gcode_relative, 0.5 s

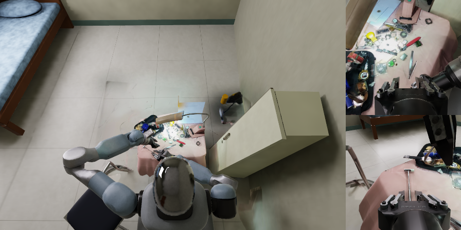R 429 169 10, 46 68 -57, 83 -56 0, 26. L 451 118 138, 22 -38 -90, -87 -49 -1, 40. Camera -83 -2 1435, 52 0 -85, -2 -100 -1

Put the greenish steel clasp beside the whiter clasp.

T1 G91 G1 X0.1 Y0.0 Z0.2 A0.0 B0.0 C0.0 S26.0
T2 G91 G1 X-0.8 Y2.3 Z3.8 A-0.3 B0.1 C3.6 S41.5
